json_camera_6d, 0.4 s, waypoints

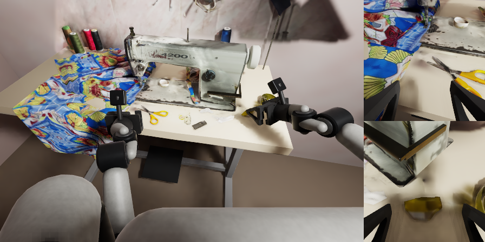R 282 -49 673, -44 -19 88, 86 -37 35, 81. L -182 -26 626, -5 -43 90, 100 -4 4, 58. Base. Camera 494, 0 -70 -72
{"right": {"position": [0.282, -0.049, 0.673], "rotation": [-0.255, -0.911, -0.326, 0.861, -0.367, 0.352], "gripper": 0.081}, "left": {"position": [-0.182, -0.026, 0.626], "rotation": [-0.022, -0.901, -0.434, 0.998, -0.043, 0.039], "gripper": 0.058}, "base": [0.000, 0.000, 0.000]}

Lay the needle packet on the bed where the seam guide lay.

{"right": {"position": [0.268, -0.042, 0.712], "rotation": [-0.269, -0.902, -0.336, 0.861, -0.382, 0.336], "gripper": 0.080}, "left": {"position": [-0.182, -0.026, 0.626], "rotation": [-0.021, -0.900, -0.435, 0.998, -0.043, 0.039], "gripper": 0.059}, "base": [0.000, 0.000, 0.000]}
